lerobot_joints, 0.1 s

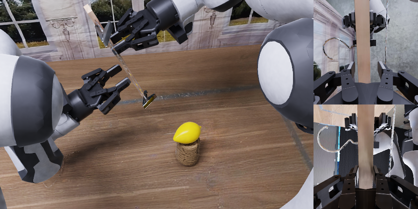R joints -6 9 9 -110 64 87 13, 502 8 405, -31 89 -33, -95 -32 0, 26. L joints -33 20 34 -144 -121 68 112, 495 11 301, 30 -89 35, -94 -33 -2, 45. Camera -89 13 879, 63 -11 -77, -17 -99 0
{"right_j1.pos": -5.9, "right_j2.pos": 8.6, "right_j3.pos": 8.9, "right_j4.pos": -110.2, "right_j5.pos": 64.2, "right_j6.pos": 86.5, "right_j7.pos": 13.1, "right_grip.pos": 30, "left_j1.pos": -33.5, "left_j2.pos": 20.5, "left_j3.pos": 33.6, "left_j4.pos": -143.8, "left_j5.pos": -121.3, "left_j6.pos": 67.7, "left_j7.pos": 112.3, "left_grip.pos": 53}

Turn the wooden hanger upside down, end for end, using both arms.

{"right_j1.pos": -5.9, "right_j2.pos": 8.6, "right_j3.pos": 8.9, "right_j4.pos": -110.2, "right_j5.pos": 64.2, "right_j6.pos": 86.5, "right_j7.pos": 13.1, "right_grip.pos": 0, "left_j1.pos": -34.3, "left_j2.pos": 19.5, "left_j3.pos": 33.2, "left_j4.pos": -142.6, "left_j5.pos": -122.1, "left_j6.pos": 70.6, "left_j7.pos": 109.7, "left_grip.pos": 53}
